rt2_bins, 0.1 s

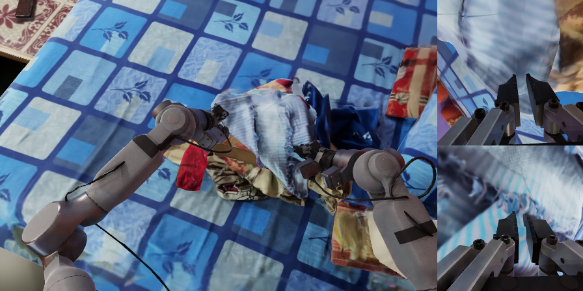R 657 7 134, 41 56 -72, 41 59 70, 12. L 699 245 136, 67 -19 -72, -58 47 -67, 10. Camera 147 72 1076, 42 15 -89, 33 -94 0

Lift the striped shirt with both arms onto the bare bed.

0 127 129 141 128 128 128 255 127 129 140 128 127 129 255
